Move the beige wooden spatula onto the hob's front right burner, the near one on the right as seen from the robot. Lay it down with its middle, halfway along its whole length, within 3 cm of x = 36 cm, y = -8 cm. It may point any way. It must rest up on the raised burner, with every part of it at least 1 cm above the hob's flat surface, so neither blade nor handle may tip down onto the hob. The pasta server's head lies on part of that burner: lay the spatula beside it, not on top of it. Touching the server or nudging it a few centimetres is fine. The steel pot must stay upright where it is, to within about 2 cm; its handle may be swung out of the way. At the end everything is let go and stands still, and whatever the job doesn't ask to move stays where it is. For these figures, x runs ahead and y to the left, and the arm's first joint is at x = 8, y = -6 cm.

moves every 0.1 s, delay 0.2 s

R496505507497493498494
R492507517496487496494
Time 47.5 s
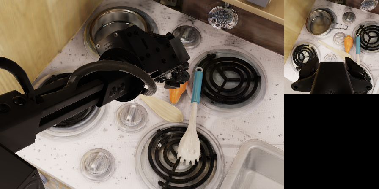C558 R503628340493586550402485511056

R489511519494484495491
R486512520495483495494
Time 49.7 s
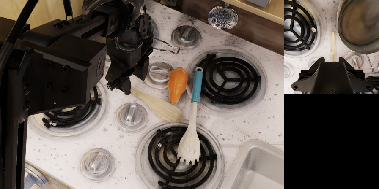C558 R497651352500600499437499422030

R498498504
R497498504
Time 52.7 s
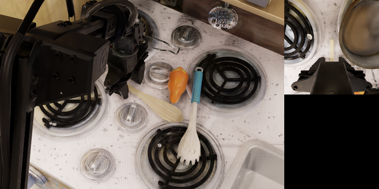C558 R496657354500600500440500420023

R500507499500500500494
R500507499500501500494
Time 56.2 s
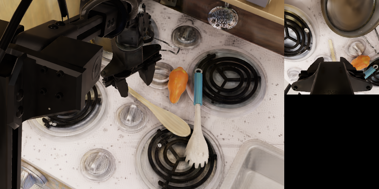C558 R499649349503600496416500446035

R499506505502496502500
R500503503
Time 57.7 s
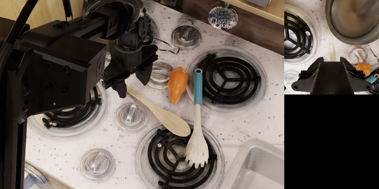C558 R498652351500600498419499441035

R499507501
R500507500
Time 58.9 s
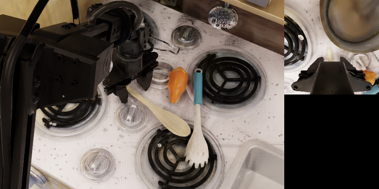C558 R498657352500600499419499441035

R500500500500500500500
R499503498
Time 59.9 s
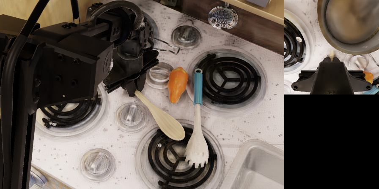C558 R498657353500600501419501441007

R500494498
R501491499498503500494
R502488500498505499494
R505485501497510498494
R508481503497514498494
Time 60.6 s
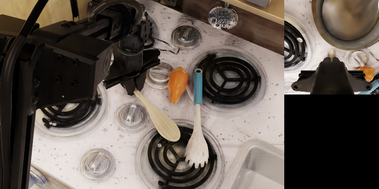C558 R498654353500600496413498450007

R507489494500509500494
R506494495499503500494
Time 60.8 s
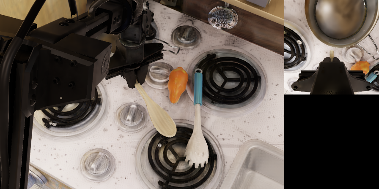C558 R499651354500600497409499458007

R503498496
R502499497
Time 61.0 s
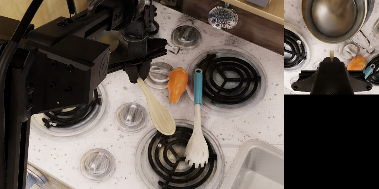C558 R500649354501600498408500462007

R502499497
R502500496
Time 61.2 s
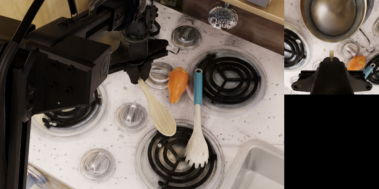C558 R500649353501600498408500462007

R501499497
hold
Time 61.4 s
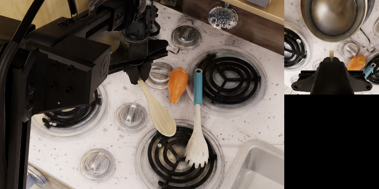C558 R500649353501600497407500462007

hold
hold
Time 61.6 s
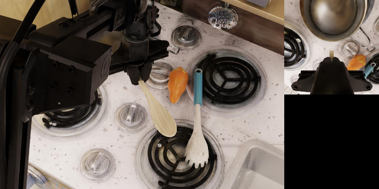C558 R500649353500600497407499462007

hold
R506500490503508500494
R513500479505515501494
R517500474507518502494
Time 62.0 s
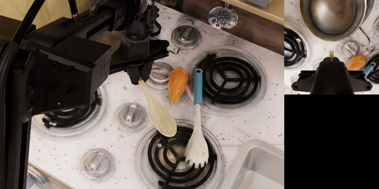C558 R501649352501600497407500464007

R518500474508519502494
R515502476509517501494
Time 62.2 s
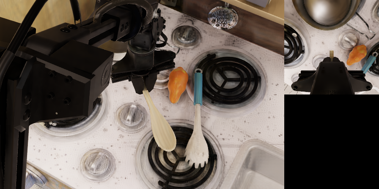C558 R503649347500600500404500474007

R513505478509515501494
R508509484506510501494
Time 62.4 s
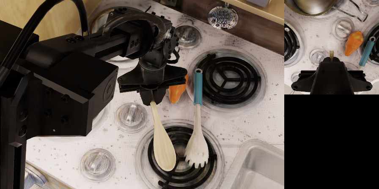C558 R506649342499600506401500486007

R505511491504506500494
R502510496502502500494
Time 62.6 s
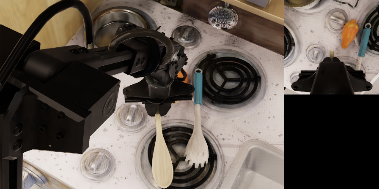C558 R508650339499599511400500495007

R500509498
R500508499
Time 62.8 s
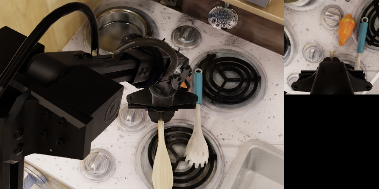C558 R509652337500599515400500500007

R499507499
R500505499500500500515
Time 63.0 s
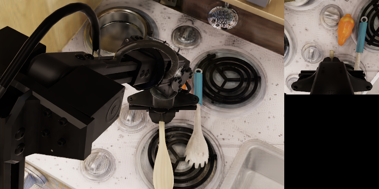C558 R510652337501599516400501500007

R500503500500501500515
R499499500500500500511
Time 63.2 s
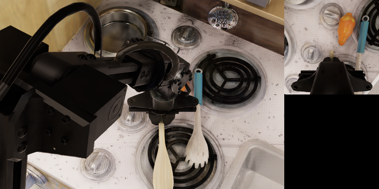C558 R509653337500599516400500500008

R499495500
R499482500
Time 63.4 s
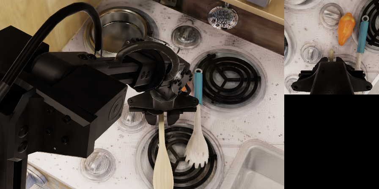C558 R510653337500599516400501500020

R499471500
R498459500
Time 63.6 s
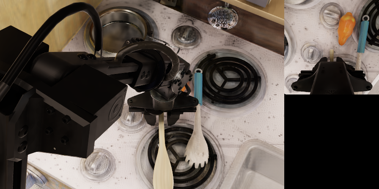C558 R509652337500599515400499500021

R496454497
R498469500
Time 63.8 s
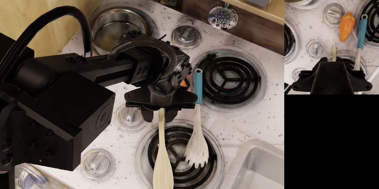C558 R508646335498599513400498501021

R500489502
hold
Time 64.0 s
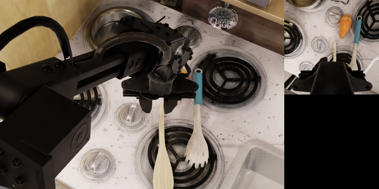C558 R508638335498599514400498501021

hold
hold
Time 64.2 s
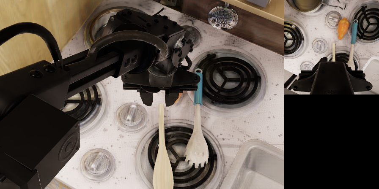C558 R508636335499599516400499501021

hold
hold
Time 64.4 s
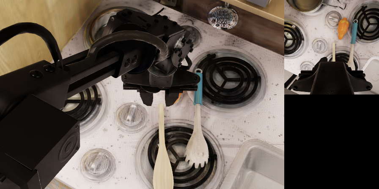C558 R508636335500599516400499501021

hold
hold
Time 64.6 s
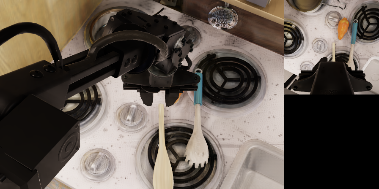C558 R508636335500599516400499501021

hold
hold
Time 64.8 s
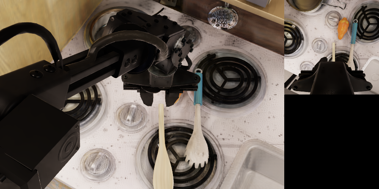C558 R508636335500599516400499501021

hold
hold
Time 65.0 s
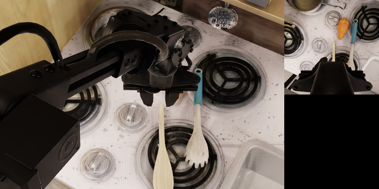C558 R508636335500599516400499501021

hold
hold
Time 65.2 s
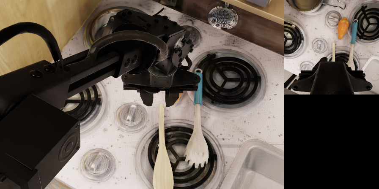C558 R508636335500599516400499501021

hold
hold
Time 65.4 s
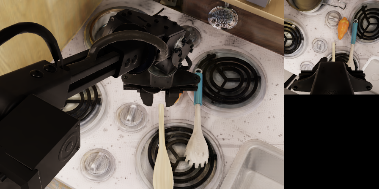C558 R508636335500599515400499501021

done
